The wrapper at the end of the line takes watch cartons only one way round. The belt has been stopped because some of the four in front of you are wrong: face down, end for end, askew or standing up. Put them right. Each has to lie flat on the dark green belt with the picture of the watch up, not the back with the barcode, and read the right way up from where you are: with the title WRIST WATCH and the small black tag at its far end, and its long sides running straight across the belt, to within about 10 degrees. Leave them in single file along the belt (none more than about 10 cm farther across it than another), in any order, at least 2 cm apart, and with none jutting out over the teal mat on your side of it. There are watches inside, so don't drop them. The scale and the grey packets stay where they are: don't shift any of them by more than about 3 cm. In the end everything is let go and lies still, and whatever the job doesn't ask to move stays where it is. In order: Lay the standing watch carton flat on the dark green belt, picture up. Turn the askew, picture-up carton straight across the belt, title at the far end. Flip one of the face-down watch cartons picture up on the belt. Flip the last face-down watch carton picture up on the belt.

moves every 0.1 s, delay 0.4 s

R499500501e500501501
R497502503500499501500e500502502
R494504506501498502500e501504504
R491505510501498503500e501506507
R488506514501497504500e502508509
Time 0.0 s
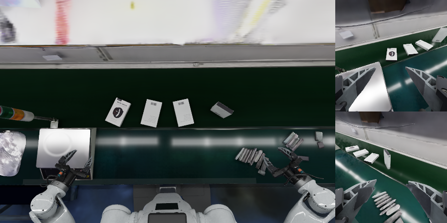C579 R621742246460559571586498550079e601725142 L392743245528559576593502464079e406738132

R484507517502496505500e503509512
R481508519502496506500e502511513
R478509522502495506500e503512516
R474508525503494507500e503512519
R471507526503493507500e503512521
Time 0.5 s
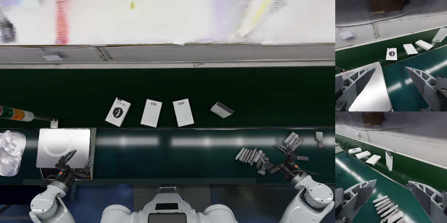C579 R617745251455556570584501554079e601728145 L392743245528559576593502464079e406738132

R468506527502492506500e504512524
R465504529502491506500e504511527
R463502530503491506500e504510528
R461501530503490506500e504508529
R459500529502490505500e504506531
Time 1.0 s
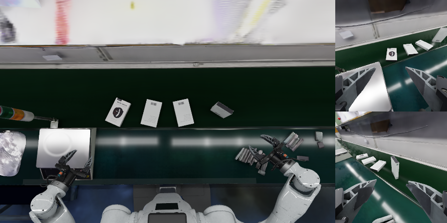C579 R604749262442547566578508562079e602734154 L392743245528559576593502464079e406738132

R458499528501490503500e504504532
R457497526501489503500e504502533
R457496525501489502500e504499534
R459496524501490500500e503497533
R460495521501490499500e503494532
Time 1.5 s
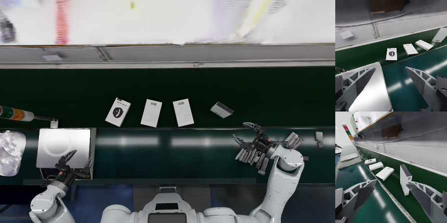C579 R584751277427538556565513575079e604738168 L392743245528559576593502464079e406738132

R463495518501490498500e503491532
R466497517500490497500e504488531
R470497515500491496500e504486529
R474498514500493495500e503484526
R479499512500494494500e503482524
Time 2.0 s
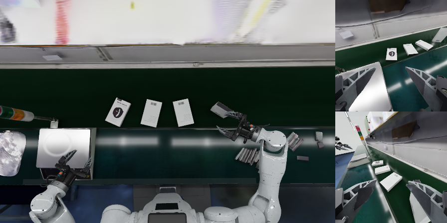C579 R562750288417537542549514586079e606737184 L392743245528559576593502464079e406738132

R484501511499494493500e503480522
R490502510499495492500e503479520
R495502510500497492500e503478516
R500502510500499492500e504478513
R506504509499499491500e504478511
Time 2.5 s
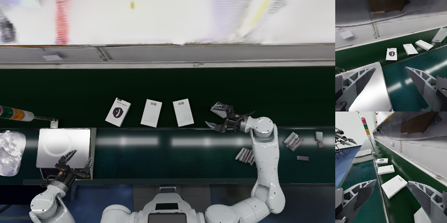C579 R548750294415544529538512592079e607730197 L392743245528559576593502464079e406738132

R510504508499500491500e503478509
R514503508499502492500e504478506
R518503508499503492500e504478504
R522503507500503492500e503480502
R524502507500503492500e503481501
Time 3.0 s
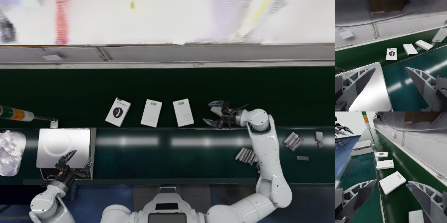C579 R547753298421556524535509593079e609719205 L392743245528559576593502464079e406738132

R525502506499504493500e503482500
R526501505499505494500e503484498
R527501504500505494500e503485496
R527501504500505494500e503486495
R526500503500505495500e503488495
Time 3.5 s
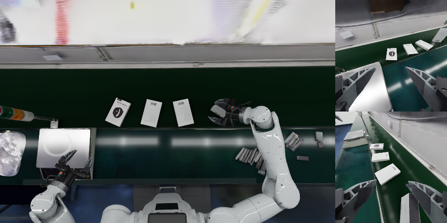C579 R556755301431567526540505592079e611709207 L392743245528559576593502464079e406738132

R525500502500505496500e503490495
R524500501500505497500e502491495
R521500501500505497500e502493495
R519500501500504497500e502494496
R516500500500503498500e501495497
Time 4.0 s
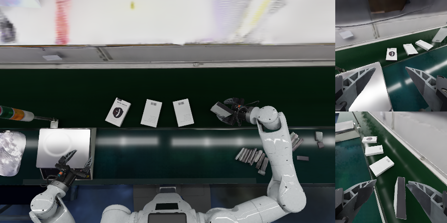C579 R568756303440574531548502588079e612702205 L392743245528559576593502464079e406738132

R513500500500503499500e501496497
R510500500e501497498
R507500500500502499500e500499499
R504500500e500500499
hold
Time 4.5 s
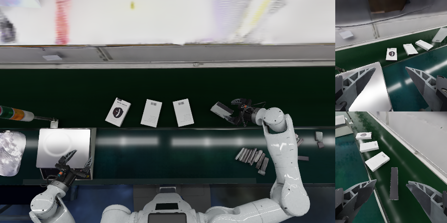C579 R577757303445576534553501585079e613699203 L392743245528559576593502464079e406738132

hold
hold
hold
hold
hold
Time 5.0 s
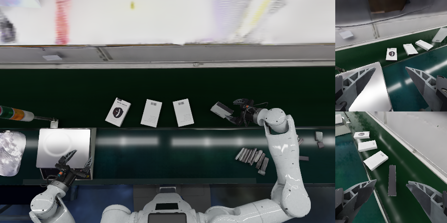C579 R579757303446577535555500584079e613699203 L392743245528559576593502464079e406738132

R500503501500500500471
R500507501500499500471
R500510501499499500483
R499511501
R496511503
R494511504
R494509503
R495508502
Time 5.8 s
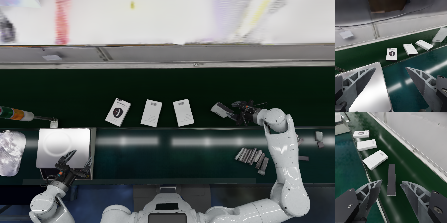C579 R579759303446577535555500584051e613699203 L392743245528559576593502464079e406738132

R495508503
R494508502
R495508502
R495507502
R496507502
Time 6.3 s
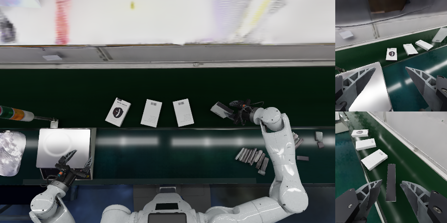C579 R577763305446577535555500584050e612700205 L392743245528559576593502464079e406738132

R496506502
R497505501
R497504501500500500488
R497505501500500500488
R496505501500499501493
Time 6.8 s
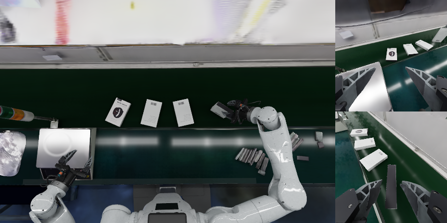C579 R575766306446577535555500584050e611700207 L392743245528559576593502464079e406738132

R496505501
R499504500499500500461
R499502500499500500462
R499501500500500500477
R499501500500500500480
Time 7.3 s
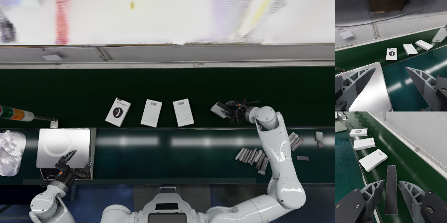C579 R574767307446576535555500584039e611701208 L392743245528559576593502464079e406738132

R499501500500500500480
R499501500500500500480
R499498500
R499494500
R499493499
R500492500
R501494501
R500496501
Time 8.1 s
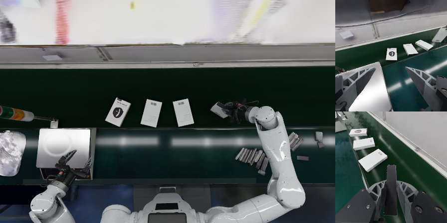C579 R574768307446577535555501584022e611701208 L392743245528559576593502464079e406738132

R500497501
R500497501
R501497501
R501497501
R500498501
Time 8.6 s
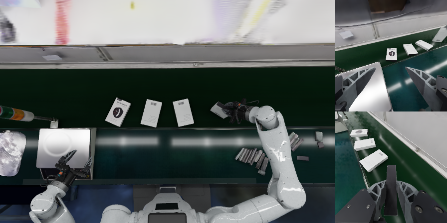C579 R574766307446577534555501584022e611701208 L392743245528559576593502464079e406738132

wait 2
R500499500501507497490
R499498501501515494490
R495497498502517494490
R494497498502516494490
R495499497501516493490
R495501498501516493490
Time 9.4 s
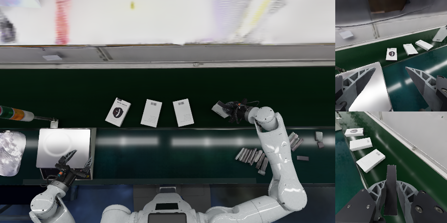C579 R575766308452578540562498579022e612700206 L392743245528559576593502464079e406738132

R494501497501516494490
R495502497501516494490
R495503498502516493490
R494503498501516493490
R492504498501515494490
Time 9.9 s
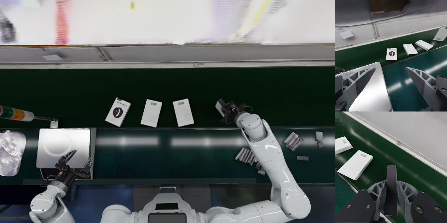C579 R574764308478581554583487553022e614700201 L392743245528559576593502464079e406738132

R493503499501515493490
R493505499501516493490
R492504500502516494490
R492505499501516494490e485498528
R493506499501516493490e482497531
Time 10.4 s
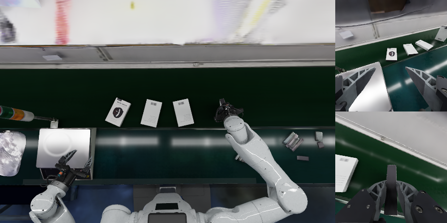C579 R574765308508580559594474523022e612702206 L392743245528559576593502464079e406738132

R496504501501516492490
R496505500501516493490
R495506500501516493490
R495508499501516493490
R496508499501517493490e458456538
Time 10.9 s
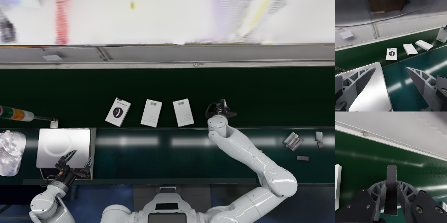C579 R573767307536576554592463491022e604702219 L392743245528559576593502464079e406738132

R501499503502517490490
R504500504501509492490
R503503504501501496490
R502504500500500499514e489486504
R501504499500500499513e487482505
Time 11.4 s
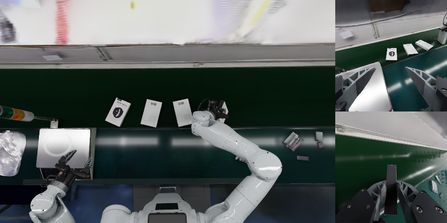C579 R570770306559570540580454462021e590695235 L392743245528559576593502464079e406738132

R498503503500500498524
R493507504500500499516
R491510505500500500508
R491512504499500500515e478492509
R492513503499500500514e475490509
